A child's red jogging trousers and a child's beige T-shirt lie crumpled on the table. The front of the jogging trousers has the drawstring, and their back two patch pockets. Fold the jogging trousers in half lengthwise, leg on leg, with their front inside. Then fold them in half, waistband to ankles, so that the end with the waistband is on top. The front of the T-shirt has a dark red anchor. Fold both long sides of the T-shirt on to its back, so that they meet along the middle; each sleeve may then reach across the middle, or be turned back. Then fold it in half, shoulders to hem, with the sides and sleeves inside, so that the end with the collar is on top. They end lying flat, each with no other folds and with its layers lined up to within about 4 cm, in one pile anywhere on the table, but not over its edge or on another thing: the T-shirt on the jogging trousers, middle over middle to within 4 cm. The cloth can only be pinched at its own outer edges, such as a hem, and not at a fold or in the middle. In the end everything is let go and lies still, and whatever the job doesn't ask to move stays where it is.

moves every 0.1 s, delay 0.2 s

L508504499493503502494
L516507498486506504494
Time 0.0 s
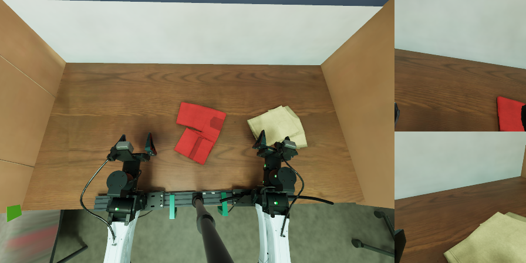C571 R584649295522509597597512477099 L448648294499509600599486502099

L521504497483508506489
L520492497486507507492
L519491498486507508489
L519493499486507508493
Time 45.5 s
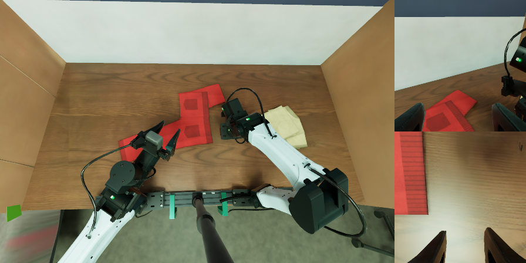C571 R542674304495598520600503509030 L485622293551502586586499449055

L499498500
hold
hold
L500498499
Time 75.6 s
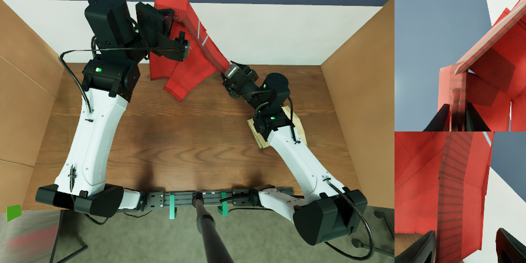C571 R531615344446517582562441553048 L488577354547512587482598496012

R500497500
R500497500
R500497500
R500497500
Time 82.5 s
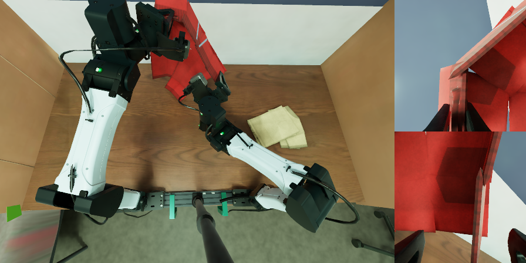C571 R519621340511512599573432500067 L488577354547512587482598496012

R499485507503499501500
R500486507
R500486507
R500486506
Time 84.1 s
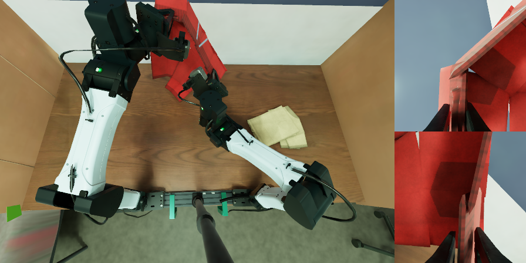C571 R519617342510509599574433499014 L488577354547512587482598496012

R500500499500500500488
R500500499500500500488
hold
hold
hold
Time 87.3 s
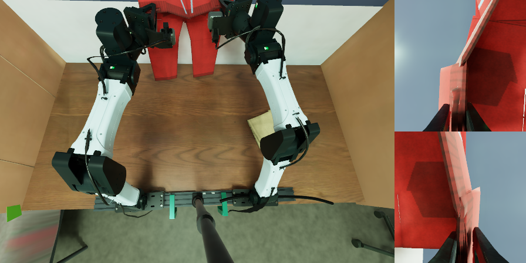C571 R524591389452509587500401511012 L473586375532496595498600506012

R501504505 L492521507496497499490
R501505503 L493519505496498499490
R501505503 L493518505496498499490
R502505503 L493518504496498499490
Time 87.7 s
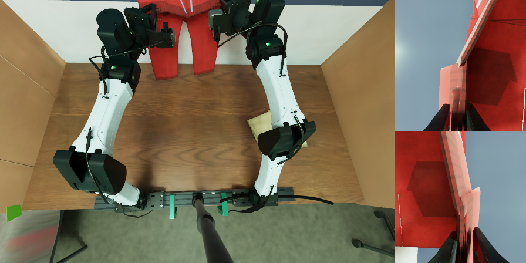C571 R524590390450510586497401510012 L472587376531495595498600506012

R502505503 L493518504496498499490
R502504503 L494515504497498500490
R502503503 L496509503
R501502501 L498504501
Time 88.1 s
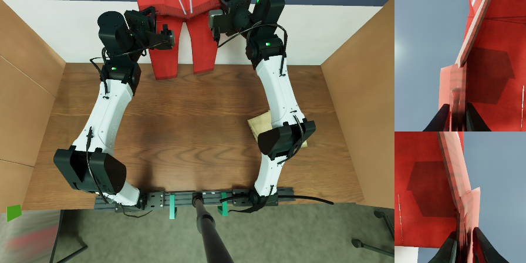C571 R524590390450510586497401510012 L471590376530497595498600503012

hold
hold
hold
hold
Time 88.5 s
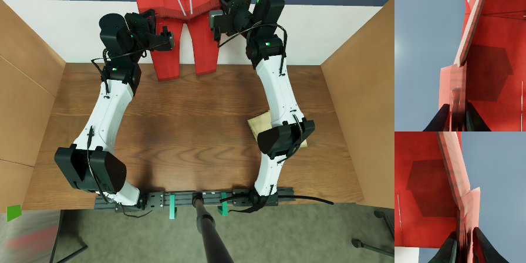C571 R524591391450510586497401510012 L470592377530499596498600502012

hold
hold
hold
hold
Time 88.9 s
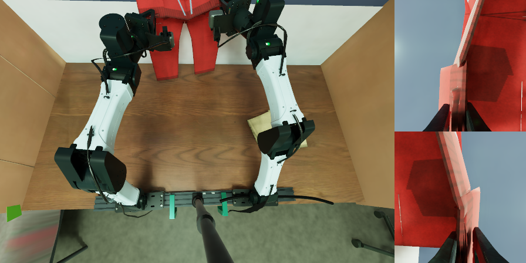C571 R524591391450510586497401510012 L470592377529499596498600502012

hold
hold
hold
hold
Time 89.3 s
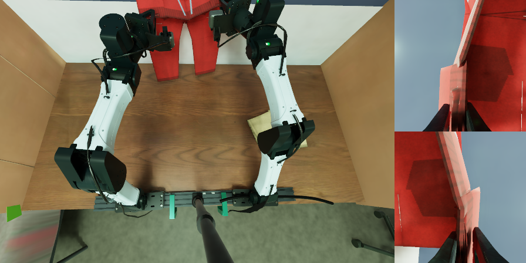C571 R524591391450510586497401510012 L470592377529499596498600502012

hold
hold
hold
hold
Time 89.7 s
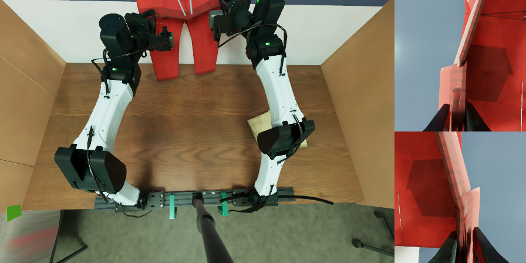C571 R524591391450510586497401510012 L470592377529499596498600502012

hold
hold
hold
hold
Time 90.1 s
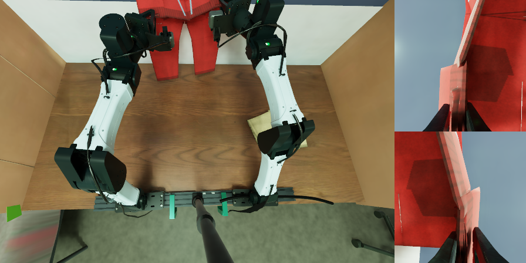C571 R524591391450511586497401510012 L470592377529499596498600502012

hold
hold
hold
hold
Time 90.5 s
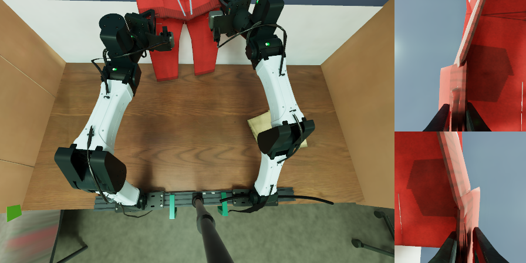C571 R524592391450511586497401511012 L470592377529499596498600502012

hold
hold
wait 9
R501500495 L502500495
R503502490 L503502490
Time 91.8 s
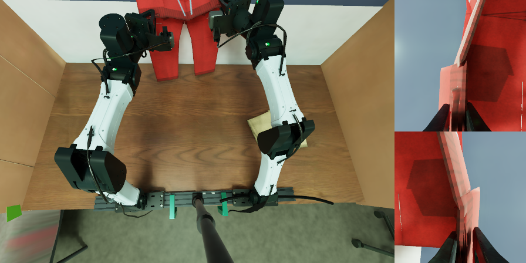C571 R524592391450511586497401511012 L470592377529499596498600502012

R505500482 L505503481
R506495475 L508497473
R509494468 L511493465503501499490
R510496465 L513493460503501499490
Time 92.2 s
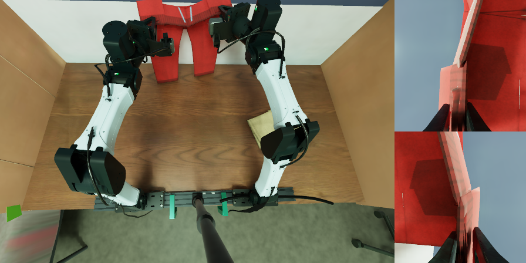C571 R525596388450514586496401513012 L470597375529501596498600499012

R511502462 L517498458
R512505462 L517502458
R513507462 L516504458
R512507463 L514505458
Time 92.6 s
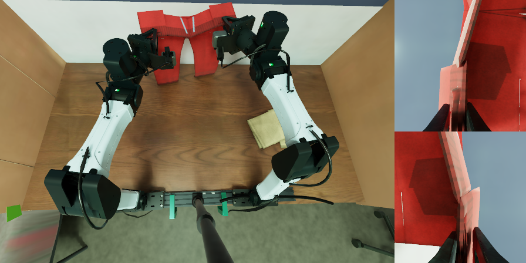C571 R528597375450512586496401512012 L472598362529500596498600501012

R512507463 L514505458
R511508463 L514504458
R511509463 L513506459
R511511464 L512509461
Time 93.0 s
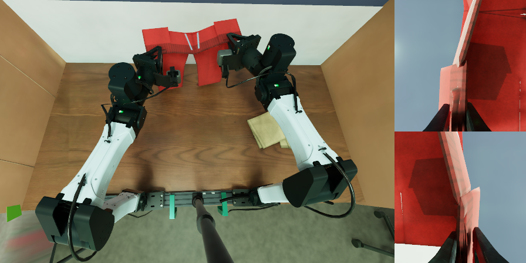C571 R532601362450512586497401512012 L476602348530500595498600501012

R510517467499500499490 L511515464500499500490
R509523469498500499490 L511521466498499499490
R507520477498500499490 L509519474497499499490
R507523479497500499490 L508520475497499499490
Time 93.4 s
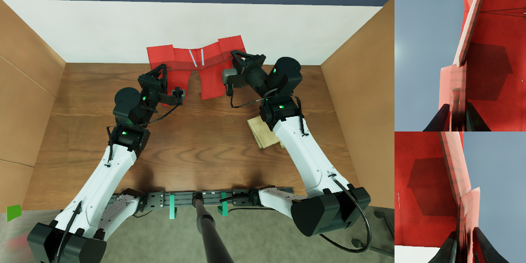C571 R535606348451512586497401512012 L480606335530500595498600501012

R508525478497499499490 L508523473496499498490
R507522480 L507522476496499498490
R506522479498499499490 L507521475496499497490
R506525477497499498490 L508524474496499496490
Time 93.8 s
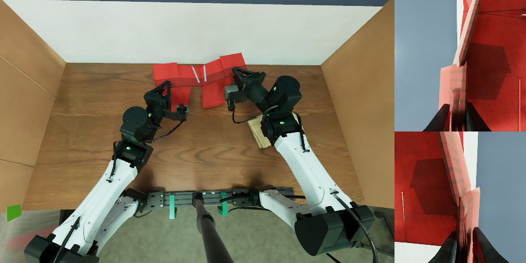C571 R538614339451517586496402517012 L483614326530503595497600497012

R505523480497499498490 L508522476496499496490
R506525479496499498490 L507523476495498496490
R507529477494499498490 L507524474494498496490
R506528478494499498490 L506524475493498496490
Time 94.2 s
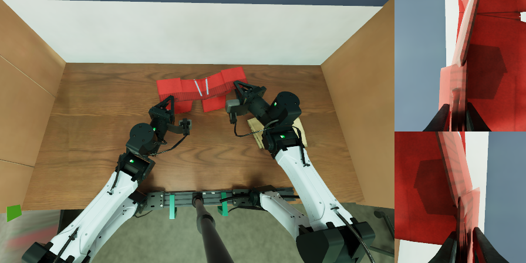C571 R540621331451520585494402519012 L485622317530507595498600494012

R506527477493499498490 L505526475491498496490
R506529475491499497490 L506527473490498495490
R506529476490499497490 L506526473490498495490
R506527476491499497490 L506526473489497494490
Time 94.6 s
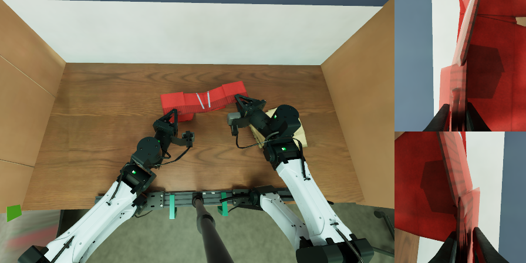C571 R542630322452527583493404527012 L487631308531514594499599486012

R507529474490499497490 L506527472489497494490
R506528475491499497490 L505526473490496494490
R506528475488498497490 L504527473487496493490
R506529475485498496490 L504528472483495492490
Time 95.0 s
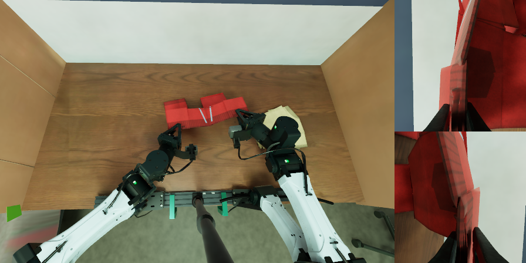C571 R545639312453539579490408539012 L491640298532524592500597475012

R504521483489498497490 L502518481487495492490
R503517486488498496490 L503513484486495489490
R503520483483498495490 L504513482483496489490
R504520482480498495490 L509513478479497488490
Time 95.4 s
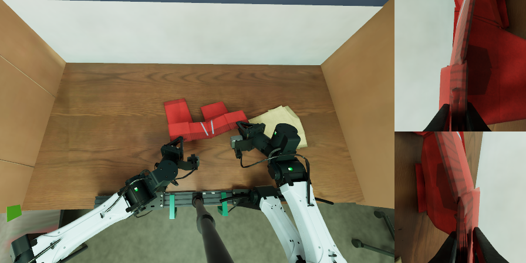C571 R547648303455553572487416553012 L491650290530538587502591460012

R505510487483499494490 L514507477479497484490
R506509488483499494490 L517506477478497482490
R507512488482500493490 L518510475476498483490
R508515487482500493490 L519515473474498485490
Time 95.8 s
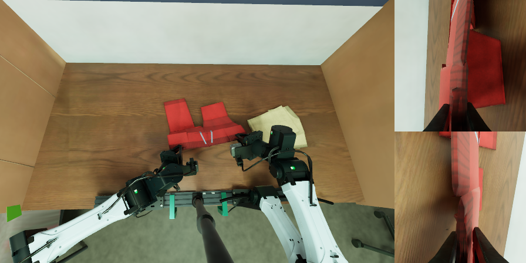C571 R549658293457572555482434573012 L490658282529555579507581441012

R508517486482499493490 L520518470474499485490
R508521485483499493490 L520521469475499486490
R507519487485499494490 L519521470477499488490
R507518488487499495490 L515523471479500491490
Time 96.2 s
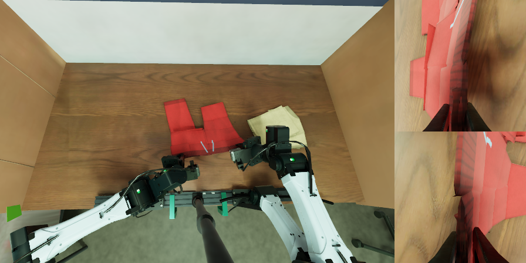C571 R551666284463586534478457587012 L493665275534569564516563424012

R505513493491499496490 L509519478484500495490
R504513493492499497490 L506519480486500496490
R504515491491499497490 L505518481488500497490
R504517490490500497490 L505519482488501498490
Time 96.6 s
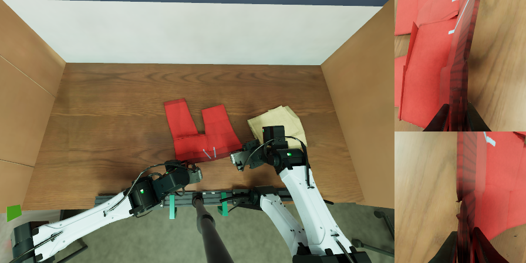C571 R553671280466591523476468592012 L497670269539575553523548415012

R503517489491500498490 L505516484489501498490
R503515490492500498490 L505513486491501498490
R502513491492499498490 L504512486492501499490
R502512492491499498490 L504512487492501499490
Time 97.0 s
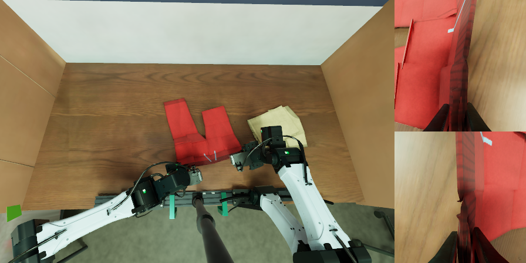C571 R554674278468593518475473593012 L497674265541578547524540412012

R502513491491499498490 L504512487492501499490
R502512492492499498490 L503511488492501499490
R502510493494499499490 L503509490494501500490
R501508494495499499490 L502507491495501500490
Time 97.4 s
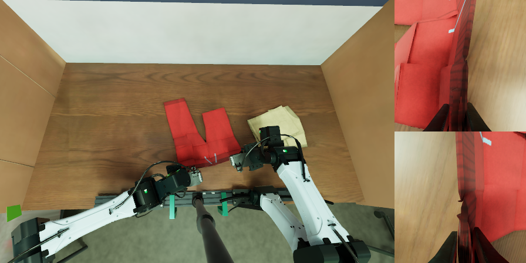C571 R554676276470594513475479594012 L498677263542580543525535410012

R500507495496499499490 L502505493496501500490
R500506496496500500490 L502505493497501500490
R500505497496500500490 L502504493497502501490
R500505497496500500490 L501504494497502501490
